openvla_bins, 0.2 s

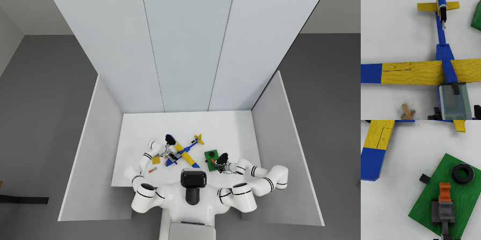R 304 363 1421, -16 27 95, 74 -60 29, 23. L -49 280 1472, 34 38 86, 60 61 -51, 59. Camera 1522, -2 -46 -89

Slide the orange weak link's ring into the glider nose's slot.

128 128 128 128 128 128 99 127 126 124 128 128 128 248
